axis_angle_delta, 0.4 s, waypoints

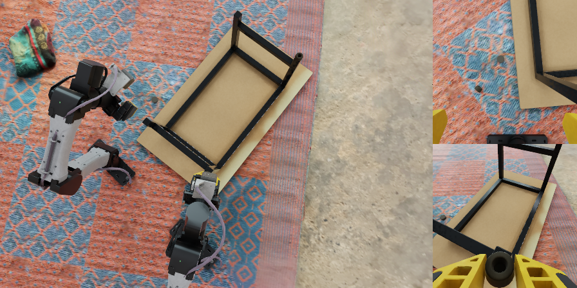R 197 -108 324, 76 46 -46, 52 -85 0, 23. L 195 262 296, 46 -2 -89, -2 -100 2, 94. Camera 147 -187 1366, 13 12 -98, 69 -73 0

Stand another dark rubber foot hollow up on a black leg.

right position: 1.3 0.8 -1.3; rotation: 0.48 -0.87 -0.13 8.4; gripper: 1.0
left position: 0.0 0.0 0.0; rotation: 0.01 -0.93 -0.36 0.1
